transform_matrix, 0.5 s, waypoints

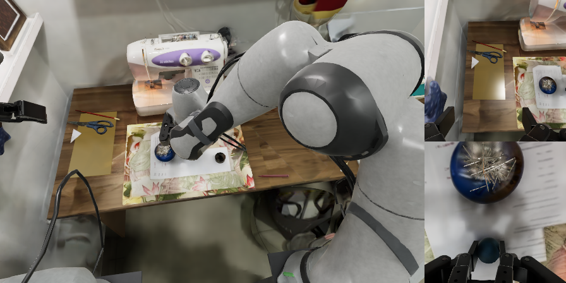R 448 -2 19, 0 0 -100, 98 -21 0, 31. L 352 354 392, 48 -2 -88, -2 -100 1, 88. Camera -18 6 817, 54 -9 -84, -13 -99 3
right matrix: 0.205 0.979 -0.002 0.448 0.979 -0.205 -0.002 -0.002 -0.003 -0.001 -1.000 0.019; gripper: 0.031
left matrix: 0.878 -0.017 0.478 0.352 -0.009 -1.000 -0.019 0.354 0.479 0.012 -0.878 0.392; gripper: 0.088

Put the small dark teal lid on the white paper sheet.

right matrix: 0.205 0.979 0.000 0.448 0.979 -0.205 -0.002 -0.003 -0.002 0.000 -1.000 0.020; gripper: 0.052
